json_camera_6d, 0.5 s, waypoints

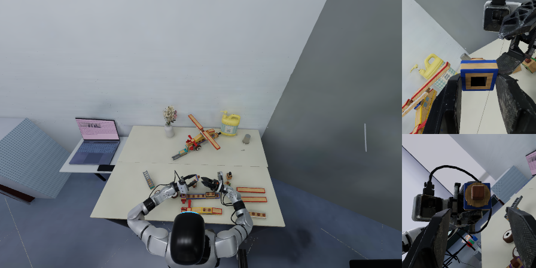R 12 276 904, -91 -41 -8, -5 -8 100, 51. L -35 262 900, 89 -35 29, 34 94 9, 30. Camera 1066, -1 -65 -76
{"right": {"position": [0.012, 0.276, 0.904], "rotation": [0.414, -0.909, -0.048, -0.051, -0.076, 0.996], "gripper": 0.051}, "left": {"position": [-0.035, 0.262, 0.900], "rotation": [0.305, -0.017, -0.952, 0.341, 0.936, 0.092], "gripper": 0.030}}

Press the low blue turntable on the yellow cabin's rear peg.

{"right": {"position": [-0.007, 0.270, 0.903], "rotation": [0.413, -0.910, -0.048, -0.054, -0.077, 0.996], "gripper": 0.052}, "left": {"position": [-0.035, 0.262, 0.900], "rotation": [0.305, -0.017, -0.952, 0.341, 0.936, 0.093], "gripper": 0.000}}
